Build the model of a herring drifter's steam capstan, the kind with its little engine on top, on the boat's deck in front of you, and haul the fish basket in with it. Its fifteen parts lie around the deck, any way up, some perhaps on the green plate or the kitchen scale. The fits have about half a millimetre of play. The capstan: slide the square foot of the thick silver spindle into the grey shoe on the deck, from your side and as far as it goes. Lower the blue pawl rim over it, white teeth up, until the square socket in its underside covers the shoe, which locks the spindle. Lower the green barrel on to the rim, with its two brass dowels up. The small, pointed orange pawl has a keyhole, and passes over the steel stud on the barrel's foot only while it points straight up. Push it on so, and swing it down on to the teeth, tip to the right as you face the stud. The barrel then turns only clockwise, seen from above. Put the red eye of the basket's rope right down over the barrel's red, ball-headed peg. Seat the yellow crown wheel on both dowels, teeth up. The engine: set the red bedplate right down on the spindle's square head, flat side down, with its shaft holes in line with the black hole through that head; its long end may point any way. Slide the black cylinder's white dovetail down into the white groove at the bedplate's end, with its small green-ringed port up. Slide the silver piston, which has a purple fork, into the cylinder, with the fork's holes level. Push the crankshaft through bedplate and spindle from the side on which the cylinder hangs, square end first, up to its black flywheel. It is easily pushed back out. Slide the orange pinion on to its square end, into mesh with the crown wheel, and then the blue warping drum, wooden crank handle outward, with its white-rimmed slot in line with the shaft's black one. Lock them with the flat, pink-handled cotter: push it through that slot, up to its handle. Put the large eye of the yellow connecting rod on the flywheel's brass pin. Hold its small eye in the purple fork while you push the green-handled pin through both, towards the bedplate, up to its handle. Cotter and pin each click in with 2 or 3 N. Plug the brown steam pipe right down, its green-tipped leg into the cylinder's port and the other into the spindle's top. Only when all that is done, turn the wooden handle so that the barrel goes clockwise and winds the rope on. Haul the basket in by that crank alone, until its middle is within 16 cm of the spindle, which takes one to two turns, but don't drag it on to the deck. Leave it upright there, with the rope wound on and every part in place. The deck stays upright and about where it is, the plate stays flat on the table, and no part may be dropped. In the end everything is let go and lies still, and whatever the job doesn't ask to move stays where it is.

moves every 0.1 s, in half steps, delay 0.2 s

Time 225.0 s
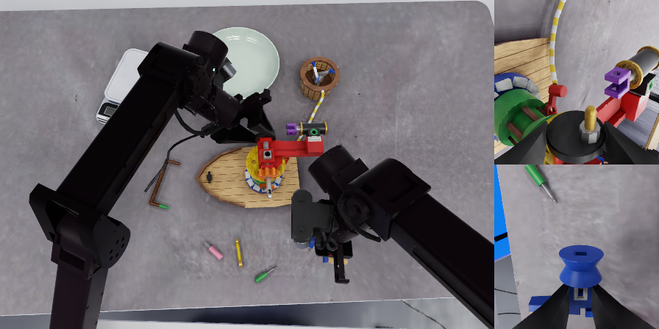C572 R530662270482597486513516598016 L512655314572567484569428508040

R459464500492580499490
R457464504492580499490
R456466512492580499490
R455470520493580497490
R456476527493578495490
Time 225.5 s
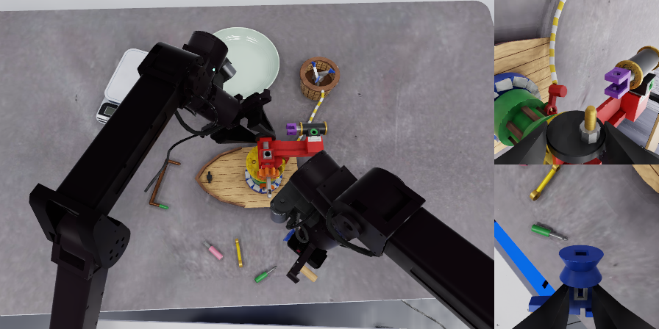C572 R523656269478597490567523571016 L512655314572567484569428508040

R458480535495576496490
R466486540497568497490
R470492546499560497490
R480498548501548498490
R487504547501540498490
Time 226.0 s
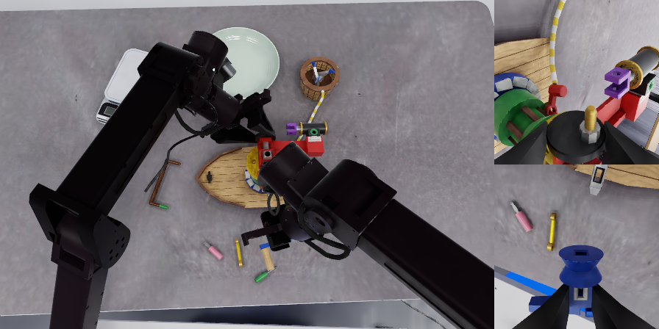C572 R515654273477597494594524523016 L512655314572567484569428508040

R494500534503524499490
R499494523506510500490
R500488515508504501490
R500488515508502501490
R501490513508502501490
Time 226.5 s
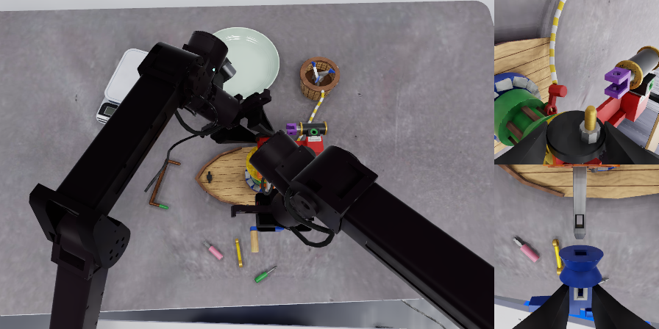C572 R513656278478597496597522502016 L512655314572567484569428509040

R501490513508502501490
R502490512506500500490
R501496507
hold
hold
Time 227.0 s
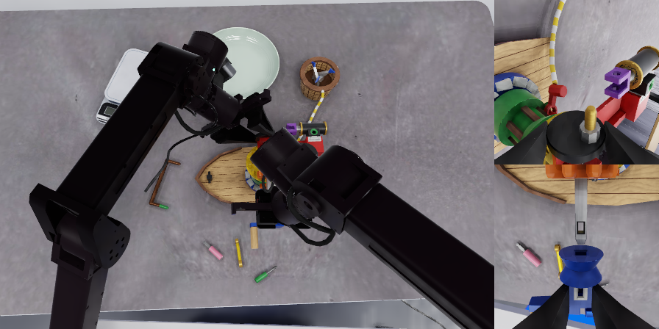C572 R513654279477597499597523502016 L512655314572567484569428509040

hold
R501500503502496496490
R501500503504494495490
R500502504502494496490
R500502504
R500502506
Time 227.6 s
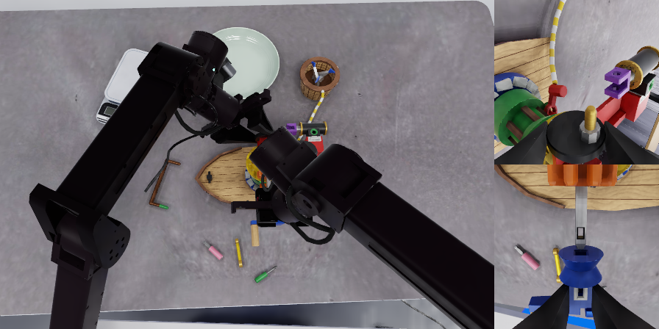C572 R513654280478598501598522503016 L512655314572567484569428509040

R501502507
R500500506
R500500506
R500500506
R499500508
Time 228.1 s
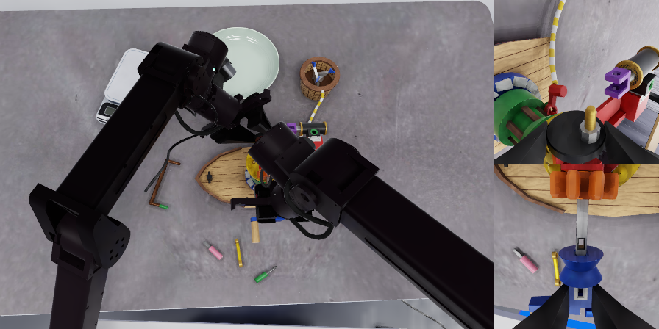C572 R513654282479598500598521505016 L512655314572567484569428509040

R498500504
hold
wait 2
R500500506
R499502513
R499502517
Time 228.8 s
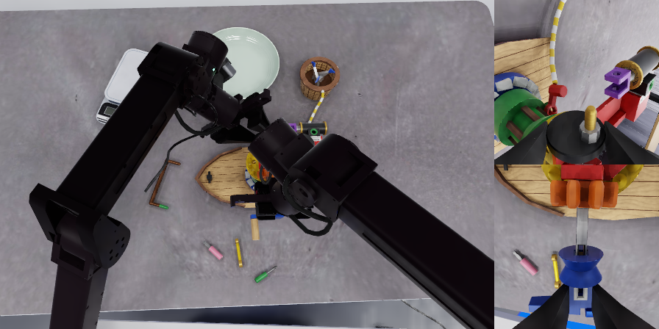C572 R513654283479598500598521505016 L512655314572567484569428509040

R498500516499500502490
R499500508
hold
hold
hold
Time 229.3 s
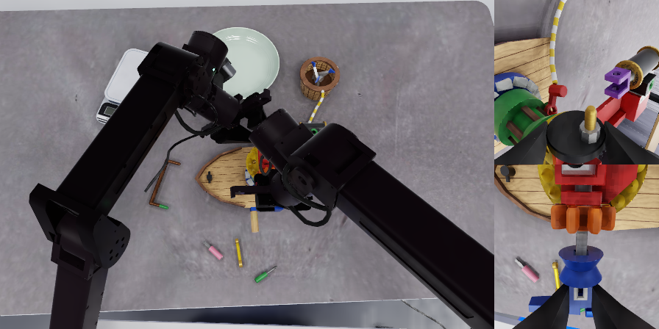C572 R513654286479598500598521505016 L512655314572567484569428509040

R499500502
R501500503497500501490
R500500511
R499500519
R499500519
R499500513
R501500509
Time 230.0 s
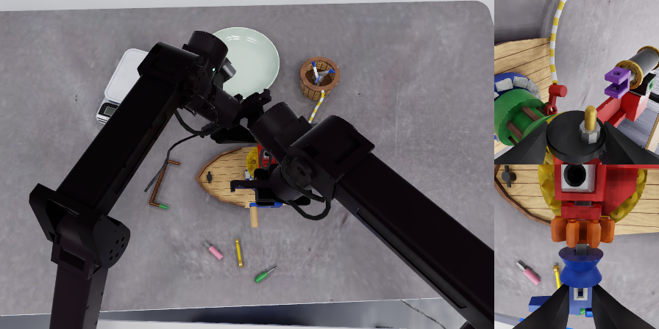C572 R513654288478598499597522505016 L512655314572567484569428509040

R501500509
R500500506
hold
hold
hold
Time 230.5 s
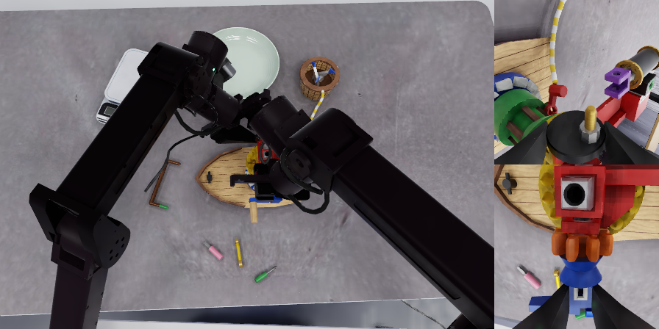C572 R513654290478598499597522504016 L512655314572567484569428509040

R501500503500500500514
R501500503501500498509
R500500500500500500506
R501504498
R501504498
hold
